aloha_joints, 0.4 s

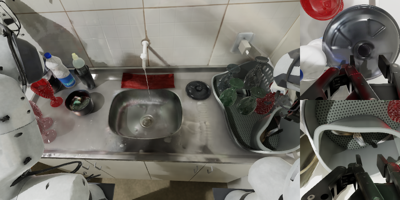R joints -54 -31 30 -159 11 131 91, 314 -481 337, -4 -10 -99, 79 -62 4, 31. L joints 9 41 37 -72 -25 105 48, 610 706 379, 1 0 -100, 9 100 0, 43. Camera 2 -1 914, 55 8 -83, 4 -100 -7
[0.151, 0.714, 0.647, -1.256, -0.434, 1.837, 0.841, 0.49, -0.944, -0.549, 0.520, -2.777, 0.200, 2.288, 1.581, 0.36]

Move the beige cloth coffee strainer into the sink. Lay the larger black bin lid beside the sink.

[0.170, 0.750, 0.639, -1.205, -0.440, 1.816, 0.834, 0.50, -0.960, -0.527, 0.530, -2.778, 0.197, 2.309, 1.604, 0.37]
